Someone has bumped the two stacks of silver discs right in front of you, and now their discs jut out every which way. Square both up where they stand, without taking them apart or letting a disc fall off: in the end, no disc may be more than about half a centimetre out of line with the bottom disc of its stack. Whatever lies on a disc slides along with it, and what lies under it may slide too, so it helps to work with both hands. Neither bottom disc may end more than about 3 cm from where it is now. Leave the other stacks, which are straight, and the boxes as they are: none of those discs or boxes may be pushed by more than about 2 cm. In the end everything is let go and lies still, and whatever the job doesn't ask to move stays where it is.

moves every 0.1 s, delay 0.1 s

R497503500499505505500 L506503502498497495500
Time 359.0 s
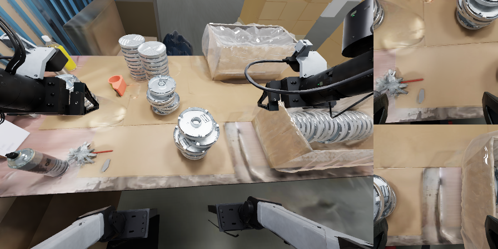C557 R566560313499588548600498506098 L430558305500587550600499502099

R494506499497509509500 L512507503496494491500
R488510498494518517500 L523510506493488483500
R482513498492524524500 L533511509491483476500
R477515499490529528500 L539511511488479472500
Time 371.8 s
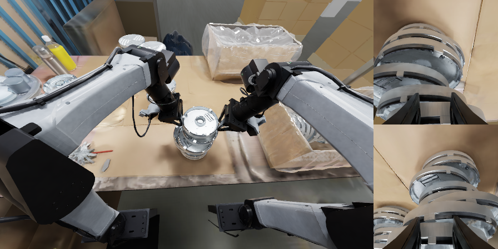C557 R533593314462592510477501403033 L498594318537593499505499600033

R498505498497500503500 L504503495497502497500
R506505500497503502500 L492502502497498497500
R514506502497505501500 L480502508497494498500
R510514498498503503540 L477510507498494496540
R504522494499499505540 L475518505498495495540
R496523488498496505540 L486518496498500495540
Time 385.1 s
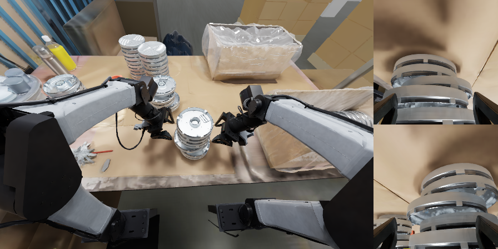C557 R532611316447584513473498404079 L488612316554584494507502600079

R496501497501498503500
R497502497
R498502497
R498502497
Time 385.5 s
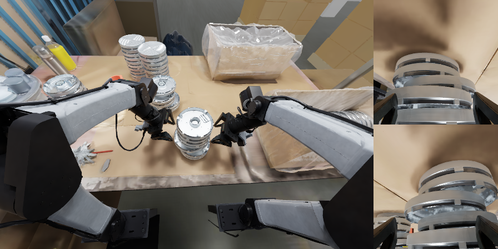C557 R532611316446583513473498404079 L489612316555583494508502600079

R498502497
R498502497
R499502497
R499502497
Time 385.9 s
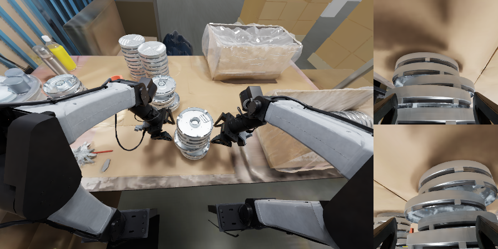C557 R532611316446583513473498404079 L489611316555583494507502600079

R499501497
R499501498
R499501498
R499501498
R499501498
R499501498
hold
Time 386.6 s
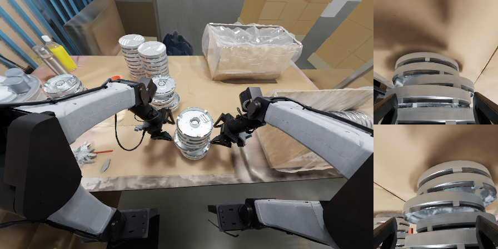C557 R531612315445583513474497404079 L489611316555583494507502600079

hold
hold
hold
hold
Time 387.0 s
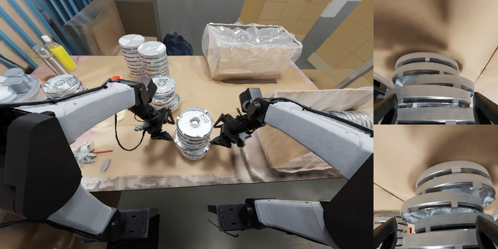C557 R531612315445582513475498403079 L489611316555583494507502600079

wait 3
R496500499500498500500 L502500498500501500500
R492500498500496501500 L505500496500502501500
R488500496500494501500 L508500495500503501500
R486500495500494501500 L510500494500504501500
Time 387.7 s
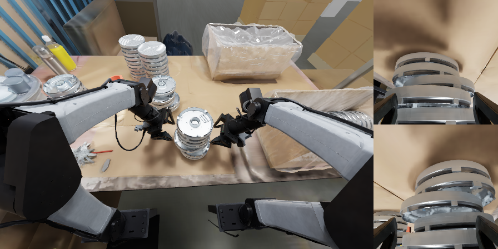C557 R530612315444582512477499403079 L489611316555583494507502600079

R485500494500493500500 L511500493500504501500
R485501494499494500500 L513500492500505501500
R485501494499494500500 L513500492500505501500
R485501494499494500500 L512500492500505501500
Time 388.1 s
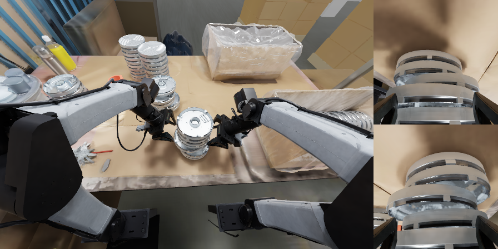C557 R526611313443582509483499401079 L491611315555583493510502599079

R484497495500495503500 L516497492500505497500
R481494496500494506500 L520494491499505494500
R478490495500494509500 L525490488499506491500
R475487495500494512500 L531487486498507489500
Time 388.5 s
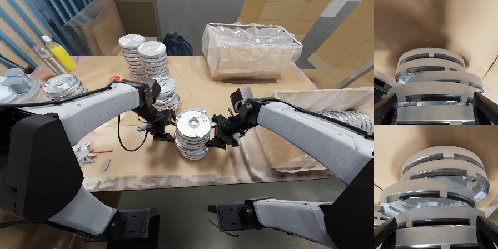C557 R523611312442581508486500401080 L492611314556583492512502599079

R478488496500494510500 L529488488498506490500
R480489496499495510500 L527488489498505490500
R482489497499496510489 L525488490498505490489
R484489498499497510489 L524488490498504490489
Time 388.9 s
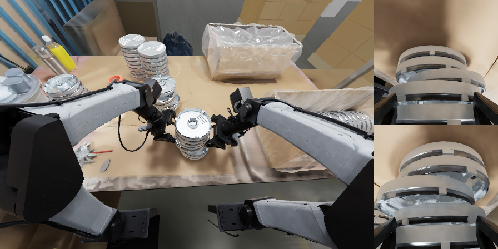C557 R523611312442581508487500401075 L492611314556582492513501599076

R485489499499498510482 L523488491498504490481
R487490501499499509487 L522489490497503490486
R487490501499499509480 L523488490497503490480
R487491501499499509486 L525486490497504488487
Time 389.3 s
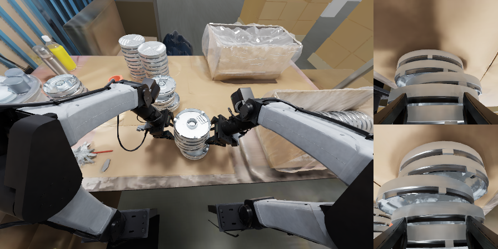C557 R524611312441580508486500401053 L490612315554584493511501599053

R498498502498501502492 L512492495498502494492
R510505503498504496500 L499498498498499500500
R509504504499504497534 L500497498498500499534
R507504503499503497534 L502497498499500499534
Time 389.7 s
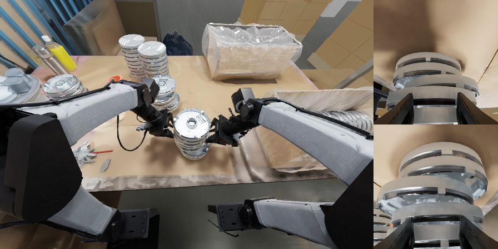C557 R524611312441580508486500401063 L490612316554584494511500599063

R505504502498502497516 L503497497499500499517
R504504502498502497500 L503498498
R504504502498502497500 L502498497
R504504502498502497500 L502498497
R495501499499499499500 L511496492498503498500
R485499496499496501500 L520494488498506496500
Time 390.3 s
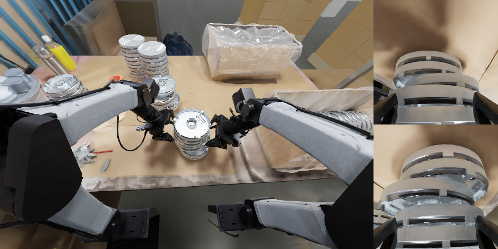C557 R525611312442581508485500401079 L490612316555583494511500599079

R480494496500495506500 L526490486498507493500
R476489497500494510500 L532486485497507489500
R483490500500497509490 L526487488497506490490
R486491500499498508490 L523488489497505491490
